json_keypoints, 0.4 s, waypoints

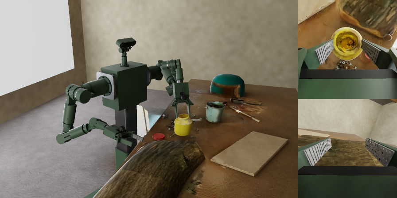R 561 -401 131, 99 8 -7, 9 -99 14, 85. L 573 5 153, 33 -26 -91, -61 -79 0, 72. Base. Camera 1447 -1313 841, -62 70 -34, 75 66 0
{"right": {"points": [442.1, -410.5, 139.6, 556.7, -349.0, 123.7, 566.2, -452.7, 138.9]}, "left": {"points": [533.5, 35.9, 261.5, 545.3, -31.6, 152.9, 601.4, 40.8, 152.6]}, "base": [0.0, 0.0, 0.000]}

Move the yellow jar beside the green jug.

{"right": {"points": [442.1, -410.6, 139.6, 556.8, -349.1, 123.8, 566.2, -452.8, 139.0]}, "left": {"points": [534.5, 44.7, 262.9, 551.1, -18.0, 154.2, 599.0, 46.3, 154.0]}, "base": [0.0, 0.0, -0.001]}
